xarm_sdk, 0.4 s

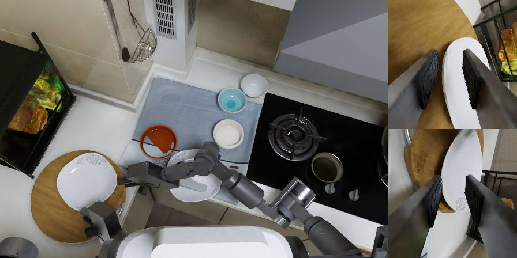R 313 239 108, 2 82 -58, 4 58 82, 25. L 211 367 87, 44 72 -53, 63 16 76, 25. Camera 12 32 1244, 40 -3 -92, -2 -100 2
right.set_servo_cartesian([313.0, 238.5, 108.0, 125.3, -1.5, 177.7])
right.set_gripper_position(223)
left.set_servo_cartesian([211.1, 367.3, 87.1, 125.0, -22.8, 133.4])
left.set_gripper_position(222)

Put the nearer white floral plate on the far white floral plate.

right.set_servo_cartesian([288.6, 137.9, 122.9, 118.1, -15.8, 166.3])
right.set_gripper_position(230)
left.set_gripper_position(227)
